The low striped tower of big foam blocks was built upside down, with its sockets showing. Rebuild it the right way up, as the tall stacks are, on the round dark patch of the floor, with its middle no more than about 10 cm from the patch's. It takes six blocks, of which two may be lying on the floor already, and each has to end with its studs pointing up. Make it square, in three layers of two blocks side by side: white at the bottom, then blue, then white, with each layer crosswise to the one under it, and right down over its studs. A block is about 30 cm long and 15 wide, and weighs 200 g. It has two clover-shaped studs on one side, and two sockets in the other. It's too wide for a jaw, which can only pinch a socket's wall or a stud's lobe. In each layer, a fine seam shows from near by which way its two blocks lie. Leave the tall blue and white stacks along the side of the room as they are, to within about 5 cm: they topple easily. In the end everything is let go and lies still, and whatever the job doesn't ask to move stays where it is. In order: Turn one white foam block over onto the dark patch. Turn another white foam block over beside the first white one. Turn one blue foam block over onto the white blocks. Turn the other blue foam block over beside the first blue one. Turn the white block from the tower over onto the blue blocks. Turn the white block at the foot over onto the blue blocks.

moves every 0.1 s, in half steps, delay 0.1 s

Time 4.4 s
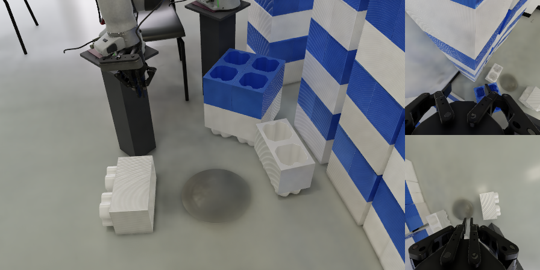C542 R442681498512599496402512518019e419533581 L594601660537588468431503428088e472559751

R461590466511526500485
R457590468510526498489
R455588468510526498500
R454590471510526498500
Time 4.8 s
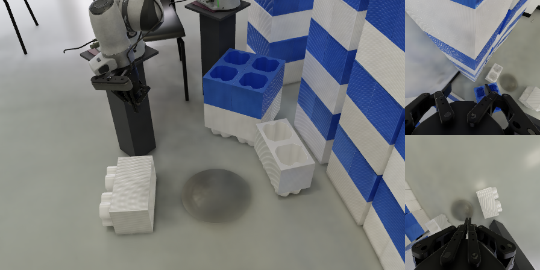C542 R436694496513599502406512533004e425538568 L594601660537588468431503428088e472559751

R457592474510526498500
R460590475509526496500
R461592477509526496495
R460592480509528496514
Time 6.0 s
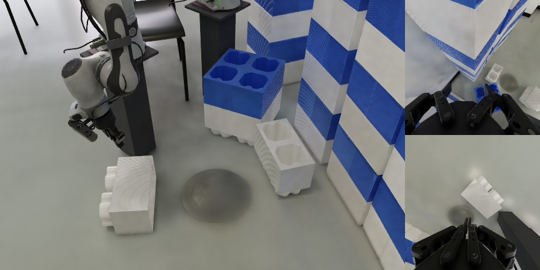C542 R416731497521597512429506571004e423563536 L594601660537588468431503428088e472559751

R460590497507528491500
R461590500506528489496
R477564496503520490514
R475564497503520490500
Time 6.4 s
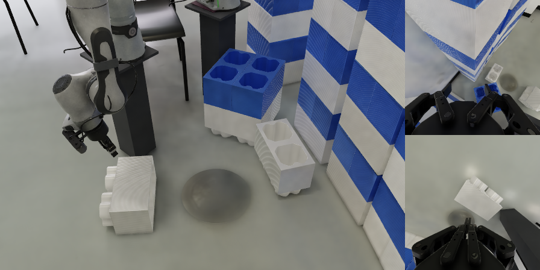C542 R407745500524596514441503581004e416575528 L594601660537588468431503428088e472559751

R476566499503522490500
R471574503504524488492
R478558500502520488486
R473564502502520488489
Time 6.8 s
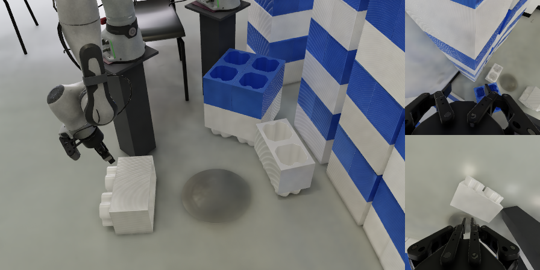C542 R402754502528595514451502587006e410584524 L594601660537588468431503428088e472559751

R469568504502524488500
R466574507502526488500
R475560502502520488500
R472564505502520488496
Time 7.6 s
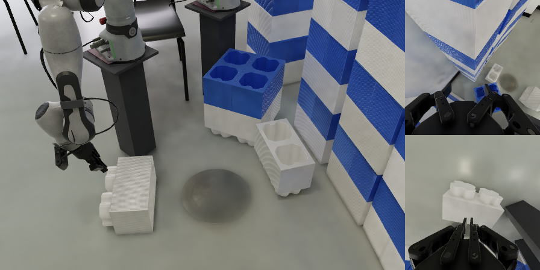C542 R392772509537592512470500595016e397601522 L594601660537588468431503428088e472559751

R468566506499524487486
R465570510499526487489
R468562506498522490500
R471556507498522490500
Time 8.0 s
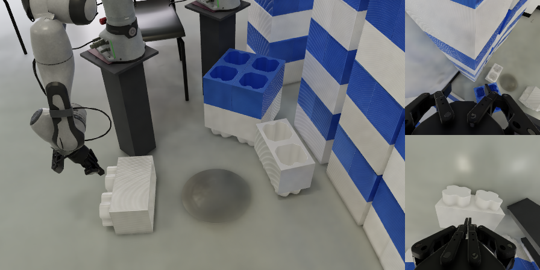C542 R387781512542590509481499598005e389610523 L594601660537588468431503428088e472559751

R475550503498518490500
R478542500496516491500
R480536497497516493496
R481530497497514493514
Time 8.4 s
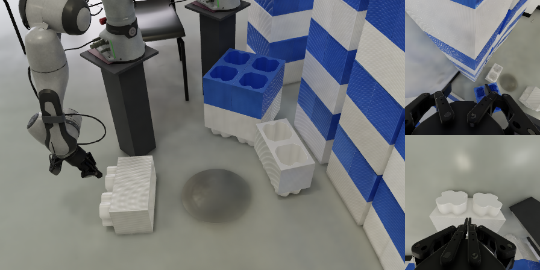C542 R383789515546589506489499599004e383618525 L594601660537588468431503428088e472559751

R486524497498512494500
R488518496498510494500
R490516496498508494492
R490514496498508494486
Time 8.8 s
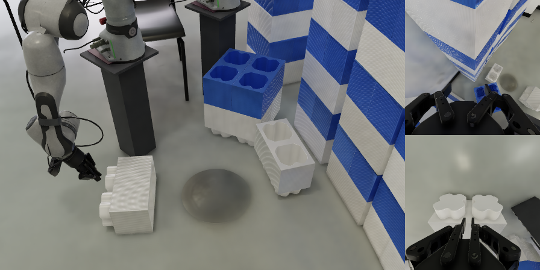C542 R381792517548588503493500600017e380622527 L594601660537588468431503428088e472559751

R488514496498510494489
R488512496499508496500
R491506495499506496500
R493502492499506496500
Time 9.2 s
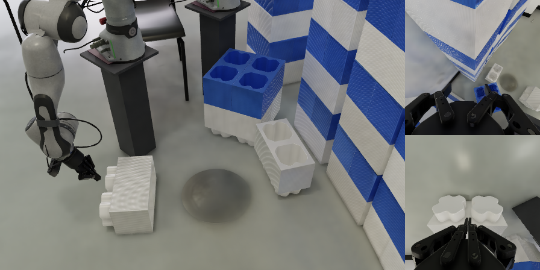C542 R380794517549587502496500600005e379625528 L594601660537588468431503428088e472559751

R496500491
R496498491
R497498493
R496498495
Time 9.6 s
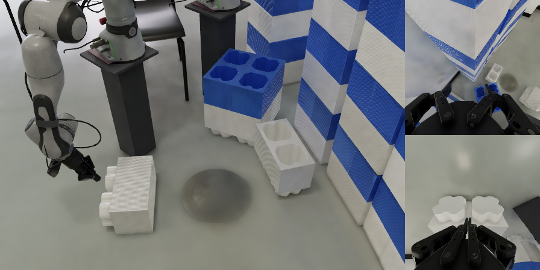C542 R379795517550587501497501600005e378625529 L594601660537588468431503428088e472559751

R497498497
hold
hold
hold
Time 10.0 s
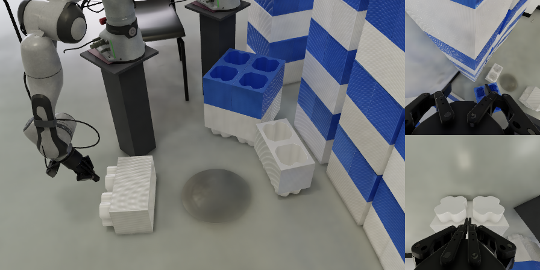C542 R379794516550586500498501600005e378625529 L594601660537588468431503428088e472559751

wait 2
R507522495
R513544488
R524564490
R534572493
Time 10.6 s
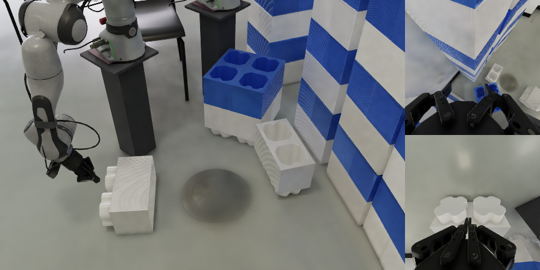C542 R379798516551586500499501600005e379629529 L594601660537588468431503428088e472559751

R533564496
R528556495
R519546494
R514540492
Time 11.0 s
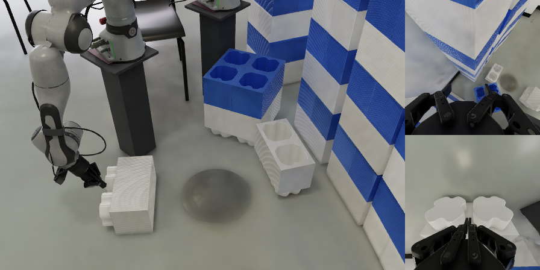C542 R385806516552585500499501600005e380636531 L594601660537588468431503428088e472559751

R510532494
R509528494
R509526494e499522509
R509524494e499520509
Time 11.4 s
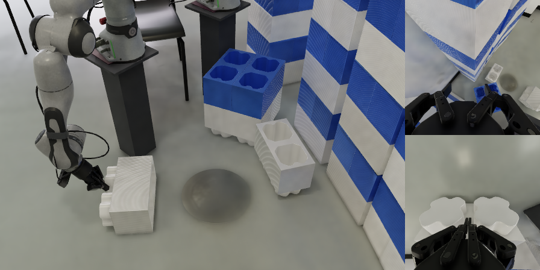C542 R386809516553585500499501600005e381640532 L594601660537588468431503428088e472559751

R507522495
R503520497
R501518497
R497514499
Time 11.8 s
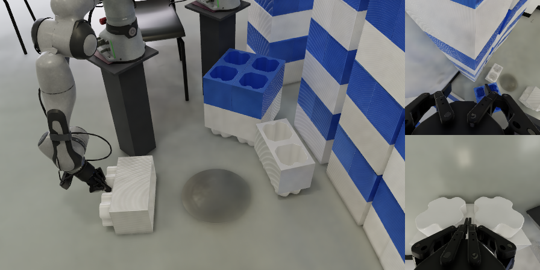C542 R388811515552585500499501600005e382642532 L594601660537588468431503428088e472559751

R497510499
R496506500500498504540
R495504498499498503540
R495504498499498503540
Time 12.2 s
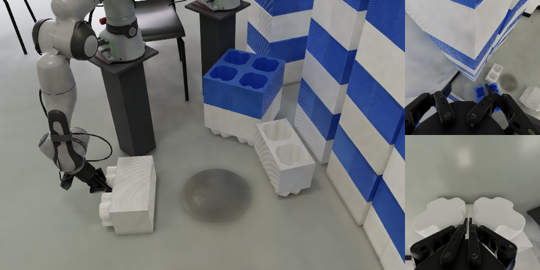C542 R388812515552585500499501600010e382643533 L594601660537588468431503428088e472559751

R497504497499498503540
R497504497500498504540
R497504497500498504540
R497504499499498503540
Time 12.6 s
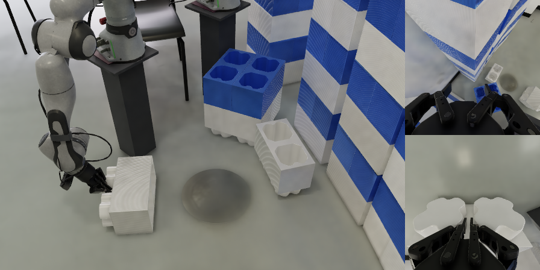C542 R388812515552585500498501600013e381643533 L594601660537588468431503428088e472559751

R499502498501500502540
R499502498501500502540
R499502498501500502540
R501502497501500502540
R501502497500500500540
R502502499500502500540
R502502499500502500540
R502502499500502500540
R503492497506506500540 L494506491503502501476
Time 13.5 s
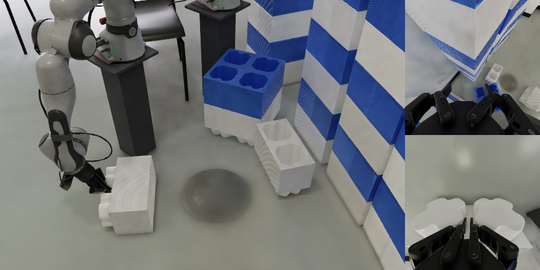C542 R388813515551586500497501600013e381643533 L594601660537588468431503428088e472559751

R503482497513512499540 L489512483505506502476
R507466495523520497540 L484522472506508504478
R508452493528524495540 L481530463509510505490
R511436496536526494540 L478540457509510507500
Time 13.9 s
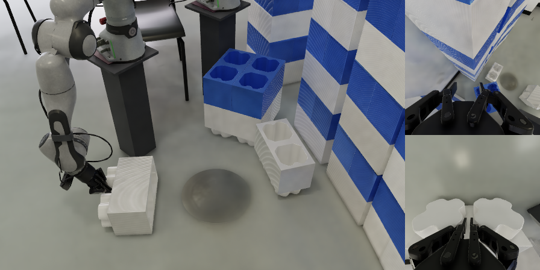C542 R388812514551586501504497600013e382643533 L593603659536588470430504429064e473558750

R513424501540528493540 L479544452507510508500
R516416509545530493540 L481550447507510508500
R524410516546530490540 L481554443505510507500
R533406523548530490540 L480562439505508507500
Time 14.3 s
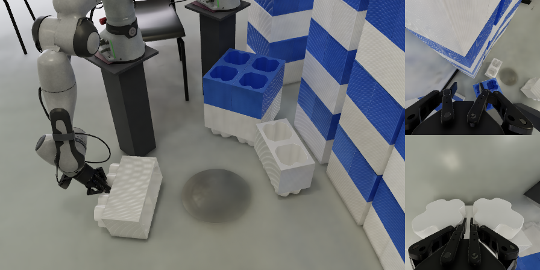C542 R390806511553585507519481596013e385639529 L590609654531591473426506433063e477554749

R540404525547532488540 L479566437505508507500
R545402527548532490540e521424472 L480572435505506507500
R547402526548532490540e520424475 L480576435505506507500
R550402527548532490540 L480580435505506507500
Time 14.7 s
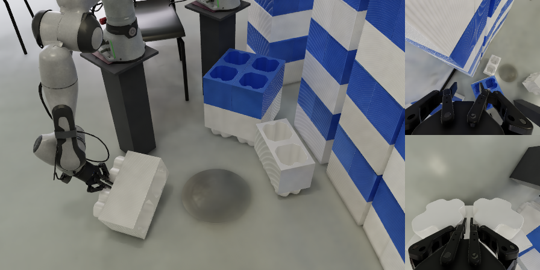C542 R394799512556582514535461585013e389633526 L588619646528593475422506438063e483549746

R552404527545532488540 L480584435505506507500
R541416527537524490540 L485564446505504507500
R542420529535522490540 L485566446505504507500
R543420528538524491540 L486568443502504506500
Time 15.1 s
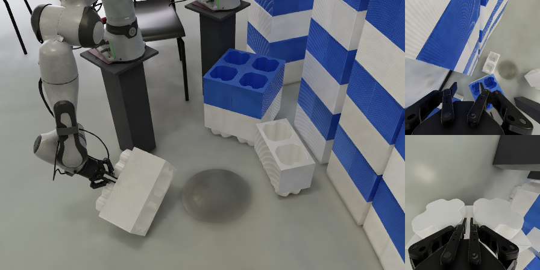C542 R401791513561577520547445569013e391627524 L585631638524594477419507442063e491541739

R539426527533520491540 L485558448
R543426526534520493540 L485566446502502506500
R545424525534522493540 L482574445504502505500
R542426524531522492540 L484568448502502506500
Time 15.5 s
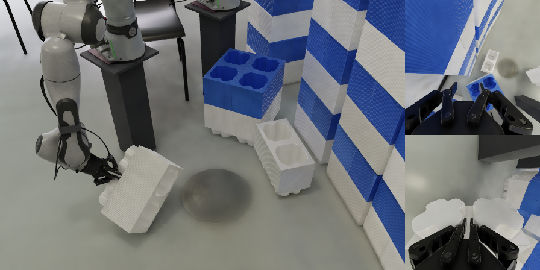C542 R405787515563574523554437556013e393625523 L584639632523595478417507444063e497537733

R546426523533522491540 L484574444503502507500
R548426522534526493540 L485578441503504507500
R545430521532524494540 L487572441505502507500
R547430520532526494540 L487576436505502507500
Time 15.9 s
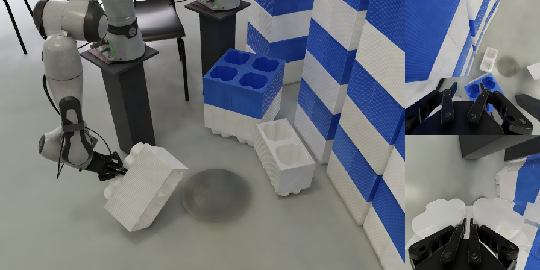C542 R411783517566570526559430539013e395622522 L582650627520596480416507447063e505532723

R551430519531528492540 L488578434504504505500
R550432517531528492540 L492578436504504505500
R552436518529528493540 L493582438504504505500
R553436515529528493540 L495584439506504504500
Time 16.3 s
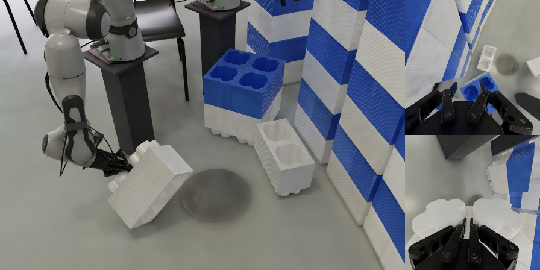C542 R417780519569567528563426521013e397620521 L579661620517597482414506449063e515530710

R556438516530528494540 L497584439506502504500
R559440517532528494540 L496586437506502504500
R559442517532528494540 L495588435504502505500
R559444517529528493540 L495590435502504506500
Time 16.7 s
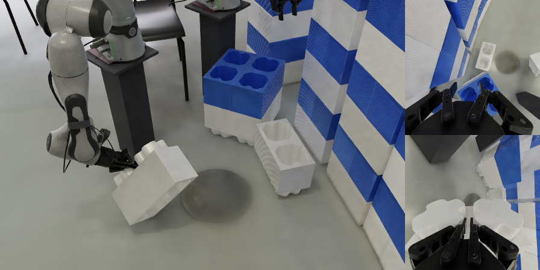C542 R423777520572564527566425502013e399619521 L577673613516598485412507452063e526531697

R559446517529530493540 L495592435502504506500
R559448519529530493540 L494594436502504506500
R559450519529530493540 L495594435503502503500
R558452520530530494540 L494594436503502503500
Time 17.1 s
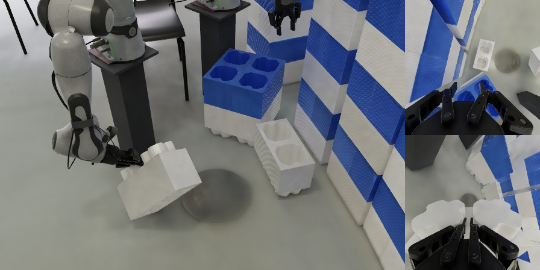C542 R430775522576560525565426481013e401618520 L575688606513598487411506455063e539537683

R558454520530530494540 L491594435503504503500
R558456520530530494540 L491594435503504503500
R558460520530530494540 L492594436503504503500
R556462521530530494540 L494596438503504503500
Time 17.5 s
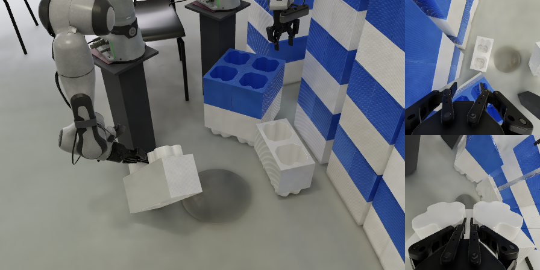C542 R436774523579557523562430465013e401618520 L573699599510599490410505457063e546544672

R553466520530530494540 L494594438503504501500
R553470520530530494540 L495596439503506501500
R552474518528530495540 L493596440503506501500
R549478515526530496540 L493594440
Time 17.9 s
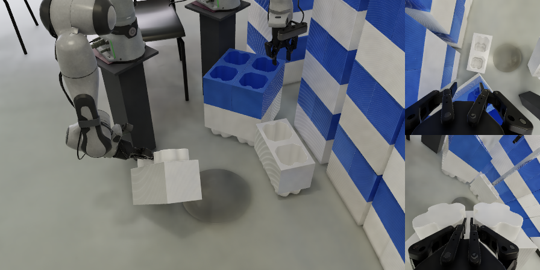C542 R443773526582554519555436446013e402618520 L571712593508599492408504460063e550554661

R546482514526530496540 L493594440503504501500
R546488514527530498540 L494596442503506501500
R543490515527530498540 L493590445503506501500
R543496517527530498540 L494592447503506501500
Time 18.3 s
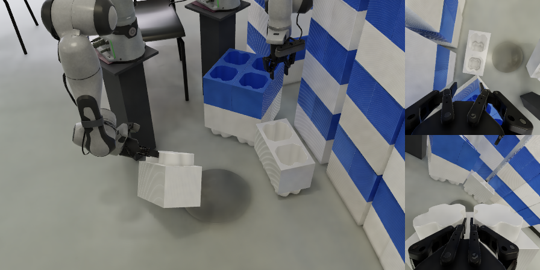C542 R450773527584552515546444431013e403619520 L569725587506600494407503463063e553565652

R542502520528532500540 L492594447504508500500
R537506522528530500540 L491586452504508500500
R536512526528532500540 L490590452507508501500
R533520530530534501540 L487592451507510501500
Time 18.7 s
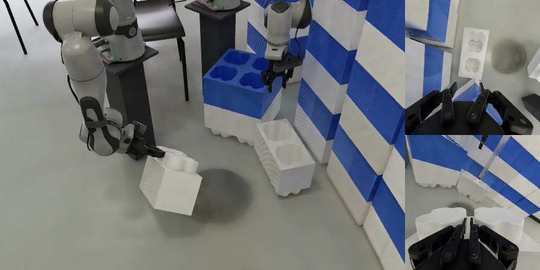C542 R458773527587549508534454418013e403621520 L567739581504600496406503465063e555578645

R525522531529530501540 L488580455505508502500
R523530536531532503540 L487584456505508502500
R521538537534536504540 L483588457508508503500
R512538536530530505540 L485574463508508503500
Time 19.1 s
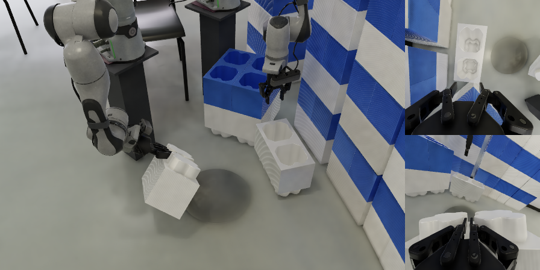C542 R464774528588547501519465409011e403624521 L564750577503600499405502468063e555590640

R511546539533532506540 L483578462506508504500
R507554540535536506540 L481580463506508504500
R503554544533530506540 L485566469505508502500
R509562559536530505540 L483562473505508502500
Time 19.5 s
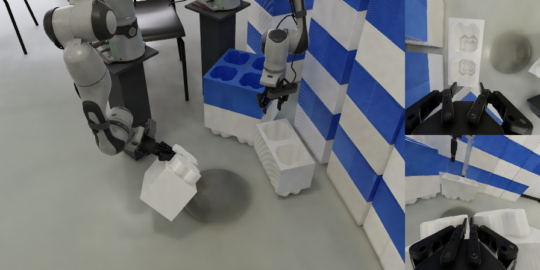C542 R467775525588547492507471405011e401626521 L562759574501600501404501471063e556599638

R514570572540528503540 L483556474505508502500
R518574583542526503540 L484550476506506504500
R519576591539522501540 L487542479505506502500
R518582598539520501540 L488536481505504502500
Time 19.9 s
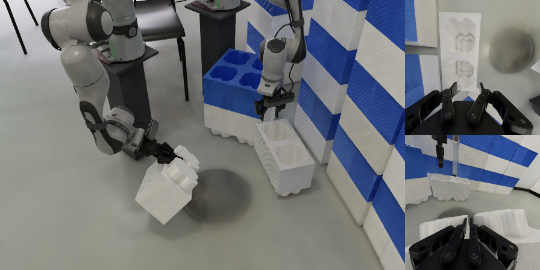C542 R468775521587546484494478403011e398627522 L560767572500600503403501474063e555607637

R514586600538518502540 L488532486505504502500
R511586597536516503540e526576516 L488528487505504502500
R506586595534514504540e526574516 L487524488503504503500
R502586592532514504540 L487524490503504503500
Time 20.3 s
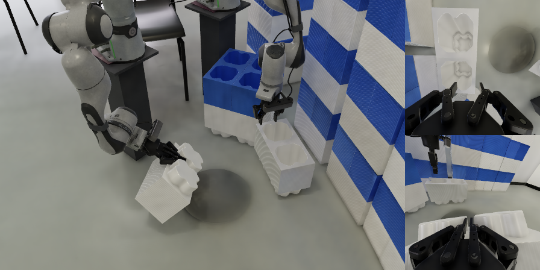C542 R471778524587546480484488402011e398630523 L558771571499600505403501476063e554612636

R500500500500500500540 L500500500500500500500
R500500500500500500540 L500500500
R495494493496498501540
R497492497496498501540 L501496497
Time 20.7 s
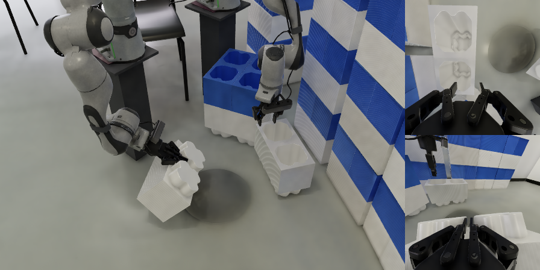C542 R472780525587546481483491402012e398632523 L558772571499600505403500476063e554613636

R495492498497498499540 L501496497
R495492498497500499540 L501496497
R495492498497500499540 L501496497
R490488497500500504540 L501496497
R488486496503502507540 L501496497
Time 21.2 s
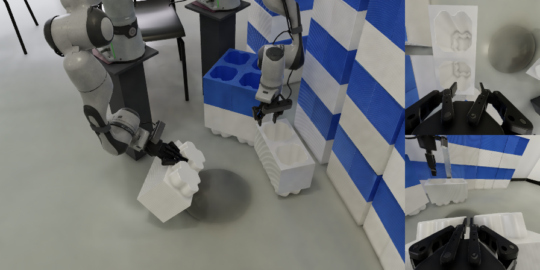C542 R472780524587546481483491402012e398632523 L558772571499600505403500475063e554613636

R485482495507504512540 L501496497
R485480495509504516540 L499496498
R496474500510506515540 L500496500
R507470501510506515540
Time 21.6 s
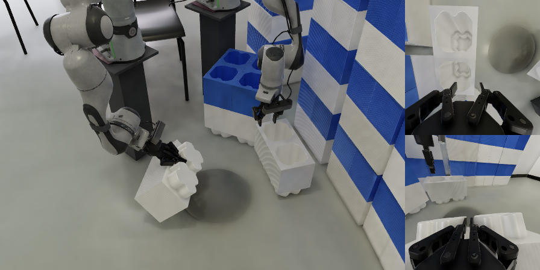C542 R470780524584551481482493402012e398631523 L558772570499600505403500475063e554613636

R526472511510506515540
R539476517510504515540
R551482525508502514540
R554486526504500511540 L497500503
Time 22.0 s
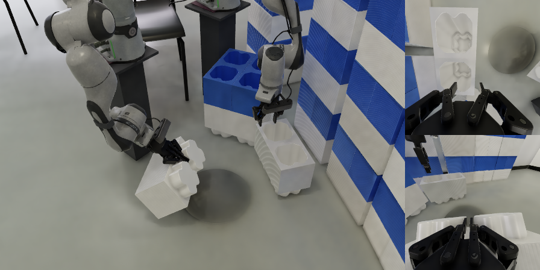C542 R474779525580558482479498402012e401627522 L558772570500600505403501475063e553613636

R546490523502500510540 L497500503
R535492518501500508540
R527494513499500507540
R522496511498500505540
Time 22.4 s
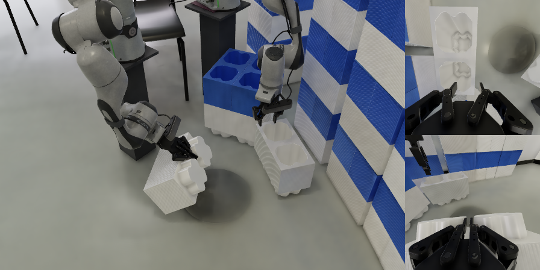C542 R483779528577561484479501402012e407627521 L558772570500600505403501476063e553613636

R517496510498500505540
R516498509497500503540
R512498508495500504540
R514500507495500504540
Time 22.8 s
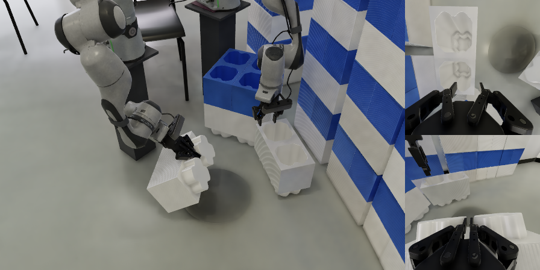C542 R485779529577562484479502402012e409627521 L558772571500600505403501476063e553613636

R514502507495500504540
R514504507497500503540
R510502504497500503540
R504502500495500504540
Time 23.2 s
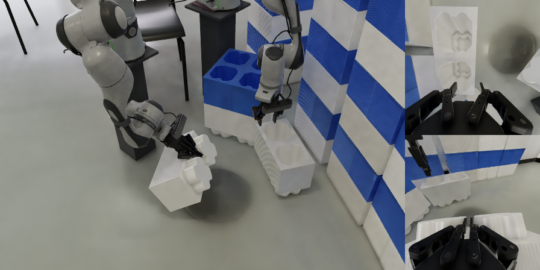C542 R487779531577562484479502402012e410627521 L558772571500600505403501476063e553613636

R501502497495500504540
R501502497495500504540
R501502497495500504540
R501502497497500503540
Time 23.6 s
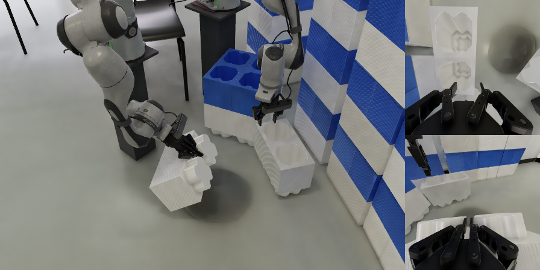C542 R487780531576562483478501402012e410628521 L558772571500600505403501476063e553613636

R502500499498500501540
R500500500498500501540
R499498498498500501540
R499498496500500500540
